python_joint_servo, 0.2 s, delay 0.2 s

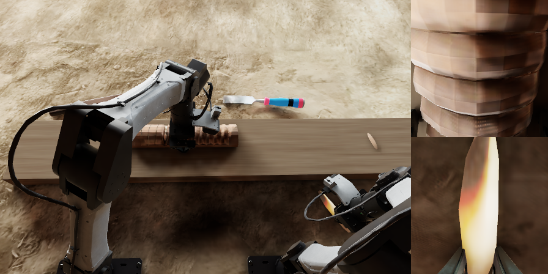R joints -54 84 40 -45 -1 -86, 130 -403 329, 3 0 -100, 53 -85 2, 23. L joints -28 122 99 -67 1 61, 359 33 380, 0 -1 -100, -100 -1 0, 96. Camera 2 1 1015, 48 -4 -88, -2 -100 4
right.servo_j([-0.944, 1.469, 0.701, -0.782, -0.025, -1.502])
right.gripper.move(0.023)
left.servo_j([-0.496, 2.124, 1.730, -1.171, 0.017, 1.070])
left.gripper.move(0.096)

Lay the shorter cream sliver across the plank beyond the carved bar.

right.servo_j([-0.934, 1.409, 0.791, -0.927, -0.031, -1.492])
right.gripper.move(0.000)
left.servo_j([-0.495, 2.060, 1.734, -1.178, 0.016, 1.072])
